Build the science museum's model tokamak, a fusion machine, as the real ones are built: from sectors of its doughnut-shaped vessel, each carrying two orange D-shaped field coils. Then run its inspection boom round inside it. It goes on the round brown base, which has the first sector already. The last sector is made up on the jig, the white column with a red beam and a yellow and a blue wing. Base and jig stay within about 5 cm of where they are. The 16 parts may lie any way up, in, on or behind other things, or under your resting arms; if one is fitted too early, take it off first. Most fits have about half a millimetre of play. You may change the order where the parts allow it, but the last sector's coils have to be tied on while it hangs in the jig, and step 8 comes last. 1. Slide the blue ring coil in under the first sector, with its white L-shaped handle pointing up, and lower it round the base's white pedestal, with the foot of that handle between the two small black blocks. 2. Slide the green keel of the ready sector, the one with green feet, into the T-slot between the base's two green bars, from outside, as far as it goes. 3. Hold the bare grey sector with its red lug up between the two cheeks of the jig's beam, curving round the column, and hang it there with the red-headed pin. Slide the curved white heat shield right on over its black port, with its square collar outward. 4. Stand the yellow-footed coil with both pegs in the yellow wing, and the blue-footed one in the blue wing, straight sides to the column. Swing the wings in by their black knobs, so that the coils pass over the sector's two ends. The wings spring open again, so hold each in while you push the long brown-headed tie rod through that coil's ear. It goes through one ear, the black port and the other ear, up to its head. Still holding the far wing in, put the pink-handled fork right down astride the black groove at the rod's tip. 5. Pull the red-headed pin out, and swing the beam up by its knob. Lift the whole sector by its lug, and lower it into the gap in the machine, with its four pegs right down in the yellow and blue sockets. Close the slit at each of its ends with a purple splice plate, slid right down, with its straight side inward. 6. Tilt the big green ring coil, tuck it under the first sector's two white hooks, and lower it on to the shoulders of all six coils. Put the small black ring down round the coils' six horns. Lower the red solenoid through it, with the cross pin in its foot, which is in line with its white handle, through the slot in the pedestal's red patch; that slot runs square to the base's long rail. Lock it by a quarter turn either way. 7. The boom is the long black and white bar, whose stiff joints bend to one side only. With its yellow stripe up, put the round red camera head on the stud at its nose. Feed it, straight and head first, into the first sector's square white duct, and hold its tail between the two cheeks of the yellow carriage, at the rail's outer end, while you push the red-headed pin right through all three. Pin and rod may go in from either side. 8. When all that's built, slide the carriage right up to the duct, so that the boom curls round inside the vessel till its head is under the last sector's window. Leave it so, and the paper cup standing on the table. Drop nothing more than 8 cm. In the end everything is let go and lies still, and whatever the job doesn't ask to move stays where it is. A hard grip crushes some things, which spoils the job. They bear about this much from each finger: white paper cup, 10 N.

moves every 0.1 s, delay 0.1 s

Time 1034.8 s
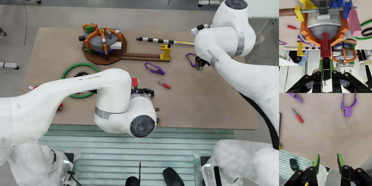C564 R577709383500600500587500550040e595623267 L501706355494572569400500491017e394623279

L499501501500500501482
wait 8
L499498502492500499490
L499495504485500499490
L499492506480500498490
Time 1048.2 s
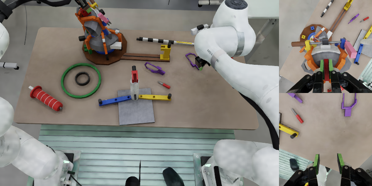C564 R577709383500600500587500550040e595623267 L453666427528594520559500420013e401623299

L514504570506468495490
L515508569506468496490
L516517564505472498490
L516523560504475500490
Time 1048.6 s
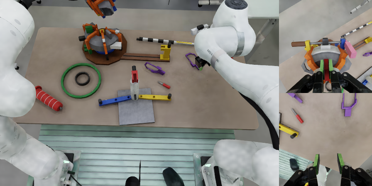C564 R577709383500600500587500550040e595623267 L458670455521590539589499455013e410628315

L511535539497486502490
L507541521492496504490
L501541505488500504490
L501537505488500504490
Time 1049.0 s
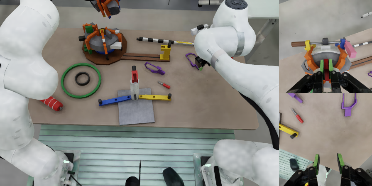C564 R577709383500600500587500550040e595623267 L462687468511593535596500470013e418636331

L503535502488500504490
L502533503489500503490
L501526501491500503490
L501521499491500502490
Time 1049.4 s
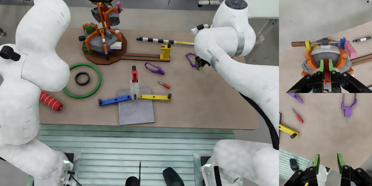C564 R577709383500600500587500550040e595623267 L462703469506598519596500471013e422645341

L501516499493500502490
L501514499494500502490
L500511498496500502490
L501508497497500501490
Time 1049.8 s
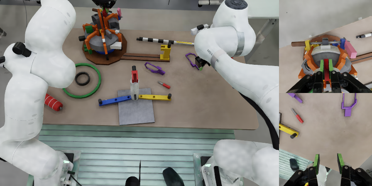C564 R577709383500600500587500550040e595623267 L461712468503600508596500471013e424652347

L501503499
hold
L501497500
L501498500
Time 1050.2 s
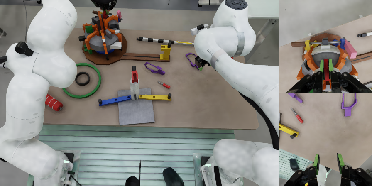C564 R577709383500600500587500550040e595623267 L461714467502600506596499471013e424654348

L501498500
L501498500
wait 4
L499502498
L498504496
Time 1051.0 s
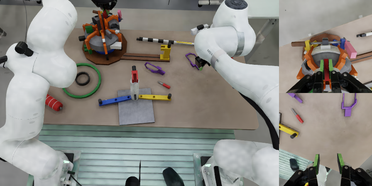C564 R577709383500600500587500550040e595623267 L462713467502600506596500471013e424653348

L498506495
L499504497
L500504499
L500505501
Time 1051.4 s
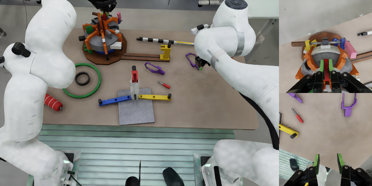C564 R577709383500600500587500550040e595623267 L461715465502600506596500471013e424651347

L499506501
L500506501
L500505501
L501505501
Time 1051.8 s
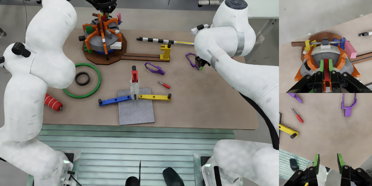C564 R577709383500600500587500550040e595623267 L461717466502600506596500471013e424651346

L501505501
L501505501
L501505502
L500505502
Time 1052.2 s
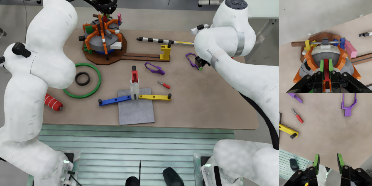C564 R577709383500600500587500550040e595623267 L461719466502600506596500471013e424651346

L500504501
hold
hold
hold
